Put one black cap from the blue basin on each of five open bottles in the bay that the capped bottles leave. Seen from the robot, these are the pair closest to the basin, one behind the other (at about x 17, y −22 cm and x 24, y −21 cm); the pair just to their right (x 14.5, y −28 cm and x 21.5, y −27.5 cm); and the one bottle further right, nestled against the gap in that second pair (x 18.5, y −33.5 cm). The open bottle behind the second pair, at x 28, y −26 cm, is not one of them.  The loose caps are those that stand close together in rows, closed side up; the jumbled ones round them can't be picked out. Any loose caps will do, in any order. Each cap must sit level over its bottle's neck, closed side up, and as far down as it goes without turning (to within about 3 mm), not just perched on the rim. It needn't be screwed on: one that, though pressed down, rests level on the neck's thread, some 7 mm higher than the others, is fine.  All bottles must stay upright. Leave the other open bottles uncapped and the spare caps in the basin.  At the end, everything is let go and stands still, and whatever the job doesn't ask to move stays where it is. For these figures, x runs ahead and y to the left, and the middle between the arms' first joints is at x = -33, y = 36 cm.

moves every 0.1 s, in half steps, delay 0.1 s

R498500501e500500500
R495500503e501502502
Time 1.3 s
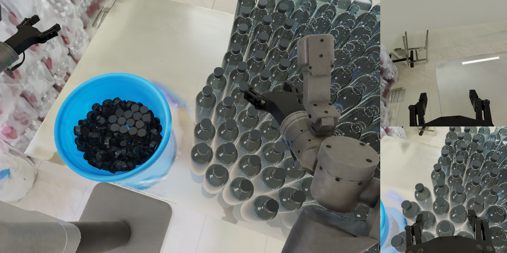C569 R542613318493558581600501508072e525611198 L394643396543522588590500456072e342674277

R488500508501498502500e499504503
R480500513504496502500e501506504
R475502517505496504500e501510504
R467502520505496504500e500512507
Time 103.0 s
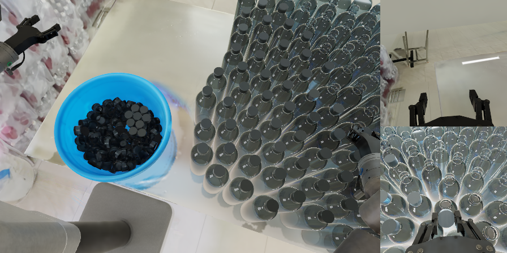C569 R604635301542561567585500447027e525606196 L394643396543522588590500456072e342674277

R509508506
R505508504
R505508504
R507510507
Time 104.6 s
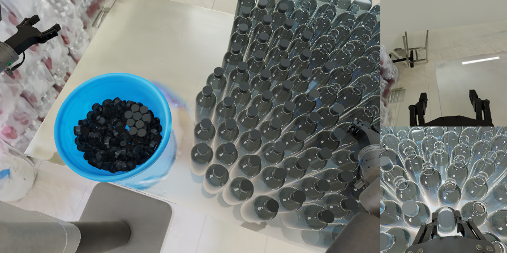C569 R608640306542561567585500447027e527601202 L394643396543522588590500456072e342674277

R504506507
R504504507
R503504505494500502490
R504506502491500504490
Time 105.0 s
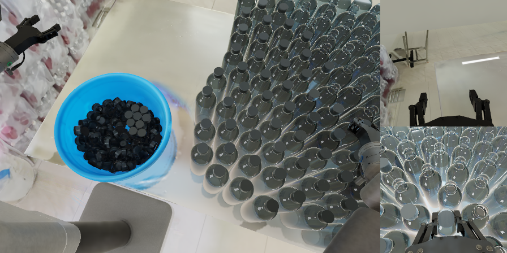C569 R609640308541563566585500447027e527599205 L394643396543522588590500456072e342674277

R502504503490500507490
R503504501488502508490
R503504501488500508490
R501504502487500506490
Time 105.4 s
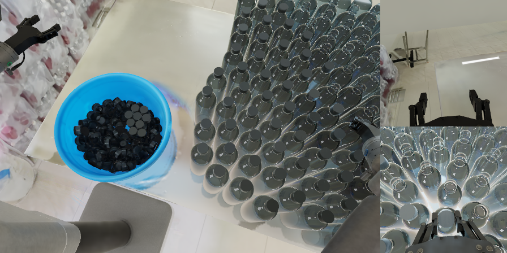C569 R609641309538569561585500447027e528595210 L394643396543522588590500456072e342674277

R503504498486502507490
R500502500487500509490
R503502501487500506490
R504504499487500506490
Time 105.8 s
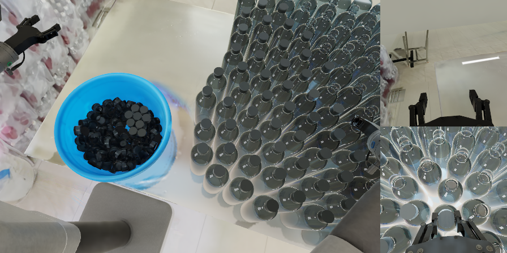C569 R609641308534577555585500447027e528591217 L394643396543522588590500456072e342674277

R502506499486500507490
R502506496486502507490
R501506497487502506490
R502506496487500506490
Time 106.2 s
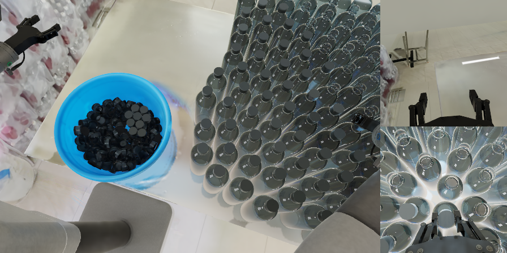C569 R609642309530582548585500447027e528588225 L394643396543522588590500456072e342674277

R503508498488500508490
R503508498487502506490
R502510496492502503490
R502510496
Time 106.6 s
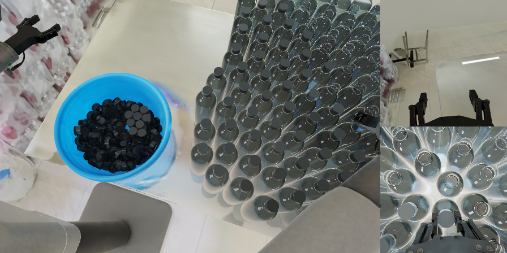C569 R609643309526587542585500447027e526586234 L394643396543522588590500456072e342674277

R501512494
R501510497
R499510498
R499508496
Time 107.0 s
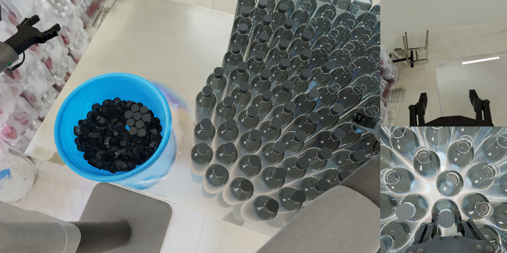C569 R609644308527587542585500447027e526587234 L394643396543522588590500456072e342674277

R499506496
R499506496e503512501
R499506496e501512502
R499506498
